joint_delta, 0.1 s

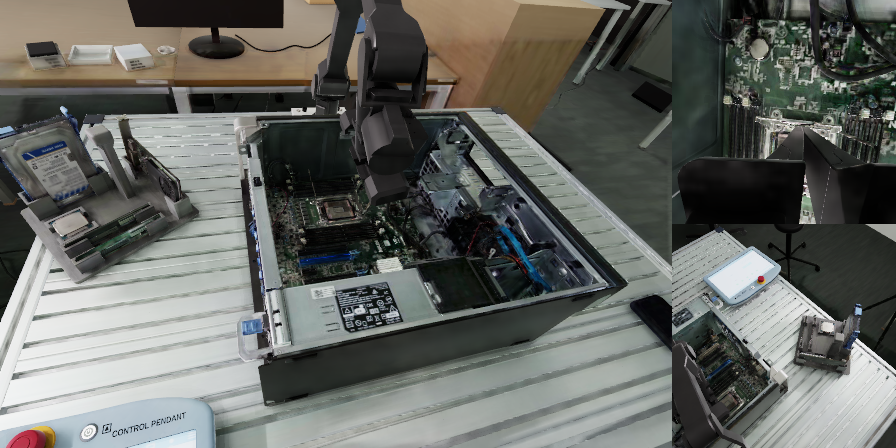R joints 37 116 96 -82 -10 -99, 255 227 104, -27 3 -96, 69 70 -18, 0. Camera 710 349 483, -63 -24 -74, -47 87 13

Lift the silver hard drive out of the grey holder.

R510494495506502515500
